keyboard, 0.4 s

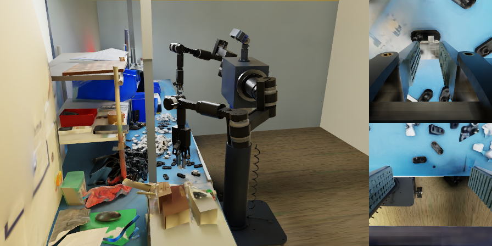R -35 624 2215, -2 100 -1, -11 1 99, 84. L -17 790 1534, 0 100 0, -78 0 63, 23. Camera 857, 0 34 94, 100 0 0

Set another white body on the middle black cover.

L> f6 s5 x7
